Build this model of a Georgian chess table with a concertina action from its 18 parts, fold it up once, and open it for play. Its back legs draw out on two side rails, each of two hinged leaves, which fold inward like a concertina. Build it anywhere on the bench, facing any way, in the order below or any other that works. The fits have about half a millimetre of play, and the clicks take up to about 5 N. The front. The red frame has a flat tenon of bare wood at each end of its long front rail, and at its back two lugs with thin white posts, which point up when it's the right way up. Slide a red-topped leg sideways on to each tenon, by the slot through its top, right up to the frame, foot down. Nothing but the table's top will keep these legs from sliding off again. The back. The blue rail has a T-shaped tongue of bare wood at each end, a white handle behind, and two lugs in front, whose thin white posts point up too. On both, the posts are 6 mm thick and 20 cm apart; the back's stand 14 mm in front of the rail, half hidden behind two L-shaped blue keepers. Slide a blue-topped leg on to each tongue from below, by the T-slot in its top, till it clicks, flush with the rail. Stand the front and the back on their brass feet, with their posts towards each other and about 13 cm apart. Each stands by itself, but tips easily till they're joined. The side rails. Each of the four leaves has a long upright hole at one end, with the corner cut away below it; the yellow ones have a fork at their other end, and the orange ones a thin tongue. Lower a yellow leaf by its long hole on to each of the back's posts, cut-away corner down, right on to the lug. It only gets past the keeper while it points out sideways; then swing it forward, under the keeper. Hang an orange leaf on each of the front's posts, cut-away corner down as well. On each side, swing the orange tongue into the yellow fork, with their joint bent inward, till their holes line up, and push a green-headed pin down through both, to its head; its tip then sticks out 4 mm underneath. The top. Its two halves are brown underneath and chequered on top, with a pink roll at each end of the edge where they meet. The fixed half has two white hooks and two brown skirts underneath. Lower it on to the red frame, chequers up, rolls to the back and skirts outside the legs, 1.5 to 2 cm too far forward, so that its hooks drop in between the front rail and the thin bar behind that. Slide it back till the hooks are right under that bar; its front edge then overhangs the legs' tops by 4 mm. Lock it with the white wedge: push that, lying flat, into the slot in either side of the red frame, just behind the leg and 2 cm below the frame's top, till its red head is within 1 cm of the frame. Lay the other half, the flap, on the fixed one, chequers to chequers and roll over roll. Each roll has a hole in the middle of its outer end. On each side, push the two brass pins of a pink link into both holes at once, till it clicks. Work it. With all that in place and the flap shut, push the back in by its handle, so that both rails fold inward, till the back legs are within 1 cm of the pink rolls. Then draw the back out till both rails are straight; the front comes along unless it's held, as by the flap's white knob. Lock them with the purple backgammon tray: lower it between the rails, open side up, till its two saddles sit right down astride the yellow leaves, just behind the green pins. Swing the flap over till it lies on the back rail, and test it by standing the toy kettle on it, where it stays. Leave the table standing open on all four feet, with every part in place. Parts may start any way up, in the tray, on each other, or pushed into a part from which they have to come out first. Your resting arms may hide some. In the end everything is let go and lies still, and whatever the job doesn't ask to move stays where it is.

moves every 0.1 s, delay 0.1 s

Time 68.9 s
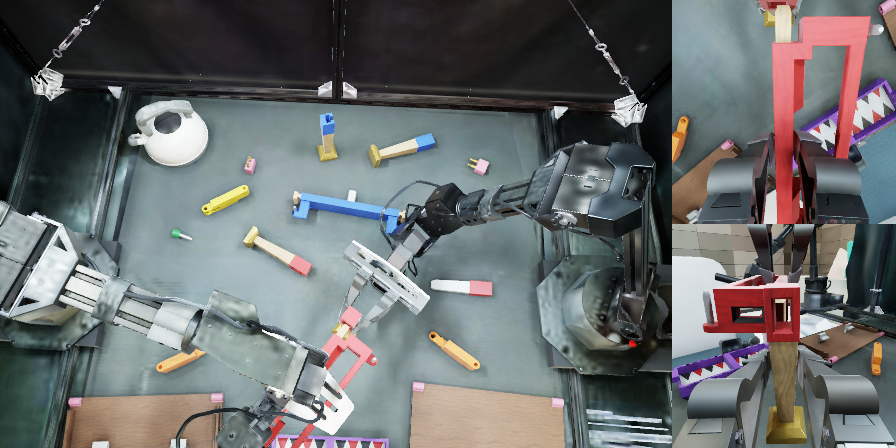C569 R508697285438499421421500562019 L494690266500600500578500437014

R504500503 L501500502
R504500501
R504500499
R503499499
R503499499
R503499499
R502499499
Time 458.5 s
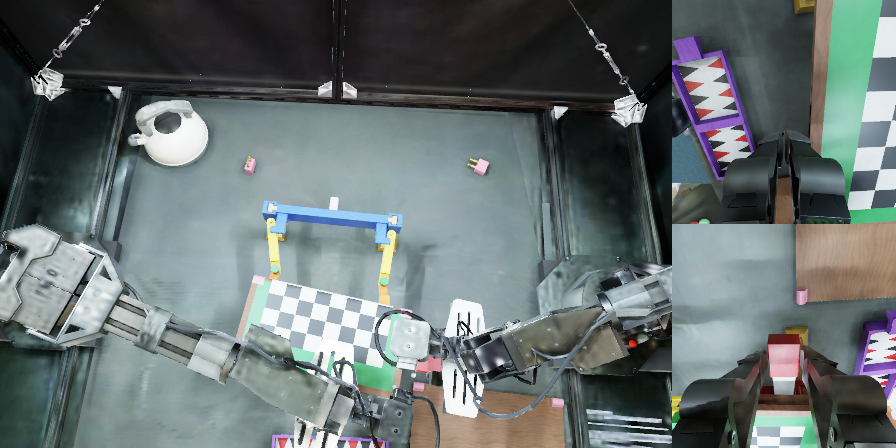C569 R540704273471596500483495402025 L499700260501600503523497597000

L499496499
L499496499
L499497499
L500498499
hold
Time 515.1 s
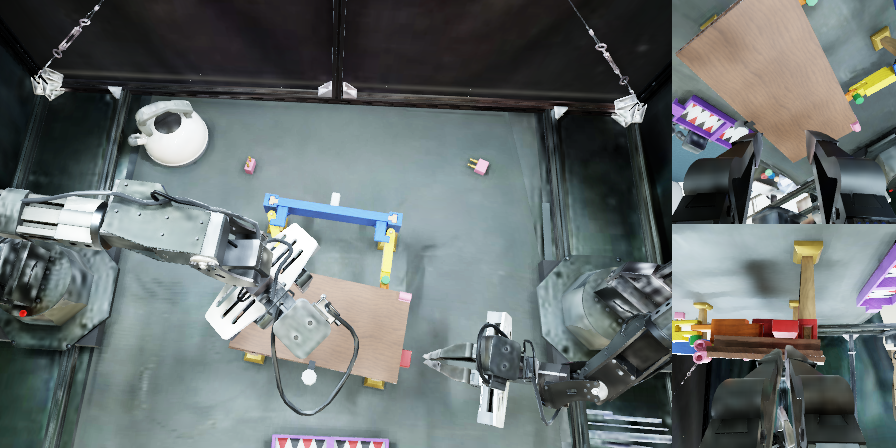C569 R537697274415550517480500402000 L490673290529595491570486570035

L499510540505509506500
L499507532503506505500
L497507530502507505500
L496508532502509506500
L495510537502510506500
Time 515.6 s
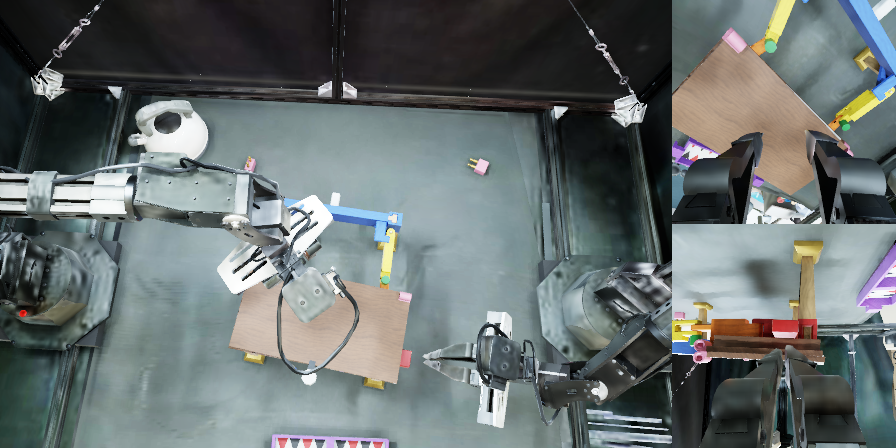C569 R537697274415550517480500402000 L491677304520598494580487558035

L495507530502506505500
L493506530501506505500
L491507531500509506500
L490509537500511507500
L492506529500506505500
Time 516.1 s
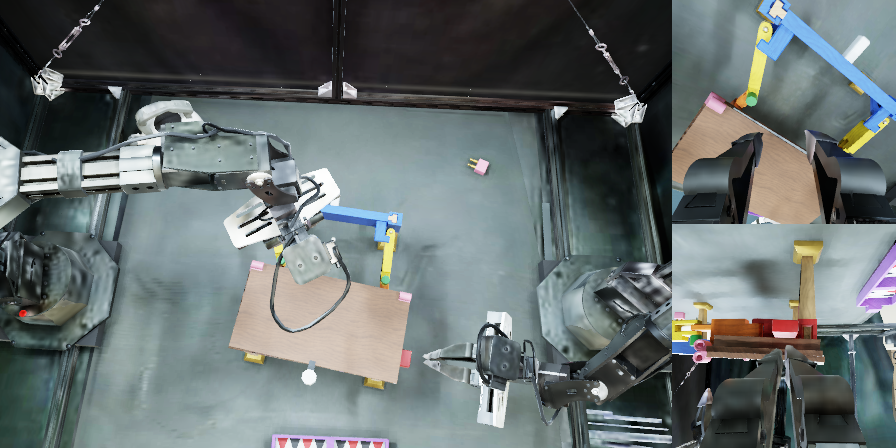C569 R537697274415549517480500402000 L489682319511599495589492545035

L490506528499507504500
L488507529498510505500
L485509536497511506500
L488505527498506504500
L486505526497506504500
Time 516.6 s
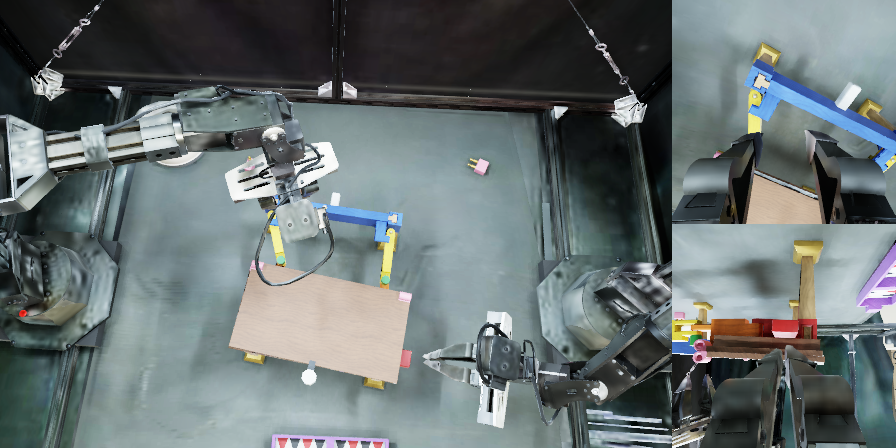C569 R537697274415549517480500402000 L486687334503600493595500532035

L484506527496509504500
L481509532495511505500
L485505525496506504500
L483505523495507503500
L482506524494510503500
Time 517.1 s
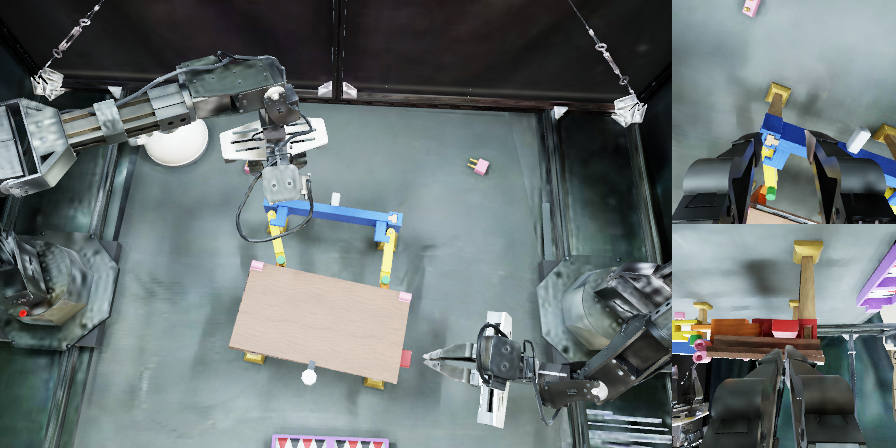C569 R537697274415549517480500402000 L480692346496599489598506519035

L477508530493511504500
L482504522495506503500
L481504520494507502500
L479504521493510501500
L474507526491511502500
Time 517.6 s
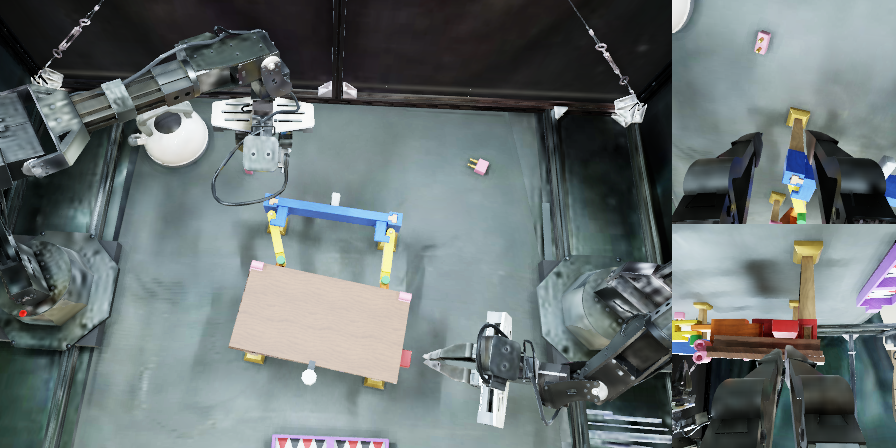C569 R537697274415549517480500402000 L474696357489598482599511502035

L469507530491510501500
L468507527490510500500
L469507525490510500500
L469508523488510499500
L469508522486511498500
